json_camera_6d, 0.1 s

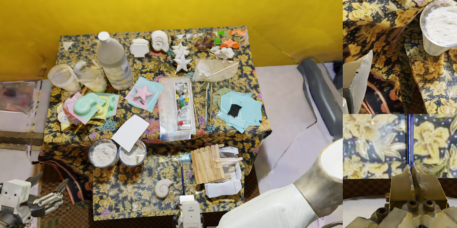R 48 332 767, -1 11 99, 100 -7 2, 3. L -317 171 601, 13 -35 93, 98 19 -7, 74. Camera 858, 0 -36 -93
{"right": {"position": [0.048, 0.332, 0.767], "rotation": [-0.068, -0.992, 0.108, 0.998, -0.066, 0.022], "gripper": 0.003}, "left": {"position": [-0.317, 0.171, 0.601], "rotation": [0.148, -0.917, -0.371, 0.980, 0.185, -0.067], "gripper": 0.074}}

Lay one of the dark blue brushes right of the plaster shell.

{"right": {"position": [0.049, 0.336, 0.778], "rotation": [-0.068, -0.992, 0.108, 0.998, -0.067, 0.020], "gripper": 0.000}, "left": {"position": [-0.317, 0.172, 0.601], "rotation": [0.145, -0.919, -0.366, 0.981, 0.183, -0.069], "gripper": 0.074}}
